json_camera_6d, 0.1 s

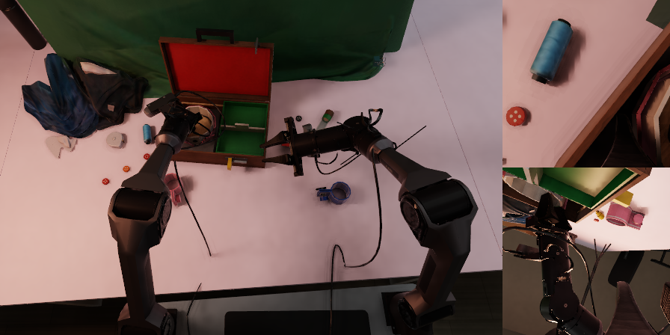R 40 -37 834, -91 19 37, 16 98 -10, 29. L -220 -109 987, -25 1 97, 83 -51 22, 33. Camera 903, -2 -42 -91
{"right": {"position": [0.040, -0.037, 0.834], "rotation": [0.382, 0.028, 0.924, 0.162, 0.982, -0.096], "gripper": 0.029}, "left": {"position": [-0.220, -0.109, 0.987], "rotation": [-0.502, -0.857, -0.116, 0.829, -0.515, 0.218], "gripper": 0.033}}

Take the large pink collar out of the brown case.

{"right": {"position": [0.040, -0.037, 0.834], "rotation": [0.382, 0.028, 0.924, 0.161, 0.982, -0.096], "gripper": 0.029}, "left": {"position": [-0.220, -0.108, 0.987], "rotation": [-0.502, -0.857, -0.115, 0.829, -0.515, 0.218], "gripper": 0.024}}
